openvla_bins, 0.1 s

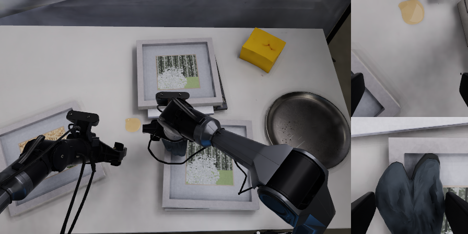R -3 46 834, -3 22 97, 100 3 2, 74. L -185 80 783, 26 5 97, 95 15 -26, 100. Camera 860, 4 -42 -91

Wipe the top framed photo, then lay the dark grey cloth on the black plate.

127 130 133 128 128 128 158 128 128 128 128 128 128 255
